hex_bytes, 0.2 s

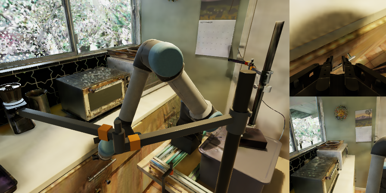R -220 698 722, -25 77 59, 92 0 39, 22. Camera 642, 0 42 91, 100 0 0

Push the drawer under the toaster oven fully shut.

8127F081A800800800BD5
